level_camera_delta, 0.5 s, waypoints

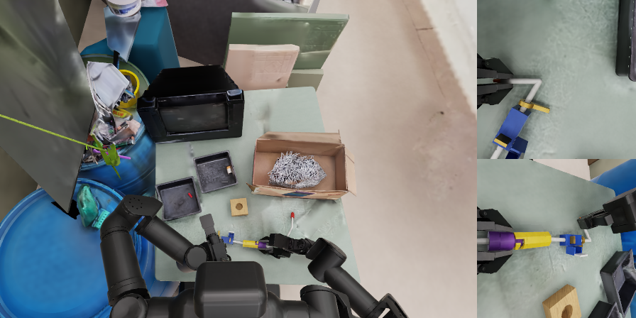R 127 1294 156, -69 71 11, 16 0 99, 26. L -73 1297 139, -8 99 8, 94 5 33, 7. Camera 1314, 2 92 38, 100 -2 0

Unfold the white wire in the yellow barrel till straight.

R500500500500500500474 L480496496491542505493
